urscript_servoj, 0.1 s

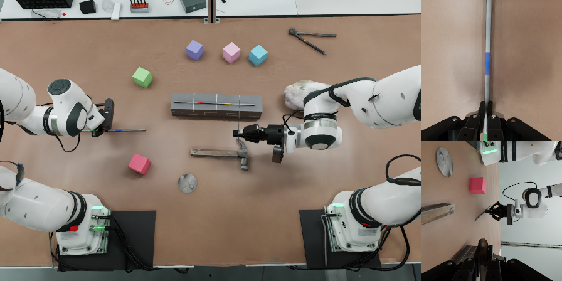R joints 14 7 28 -159 137 114 97, 265 -75 162, 13 97 -19, 2 19 98, 12. L joints -21 4 14 -164 -3 170 85, 350 495 16, 0 0 -100, -100 0 0, 7. Camera -87 20 1037, 35 0 -94, -1 -100 -1
servoj([0.2414, 0.1193, 0.4819, -2.7679, 2.3879, 1.9916, 1.7006]) # right
rq_move(220) # right
servoj([-0.3645, 0.0769, 0.2411, -2.8695, -0.0467, 2.9621, 1.4845]) # left
rq_move(236) # left

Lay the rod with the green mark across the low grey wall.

rq_move(254) # right
servoj([-0.3638, 0.0802, 0.2403, -2.8639, -0.0506, 2.9599, 1.4881]) # left
rq_move(255) # left
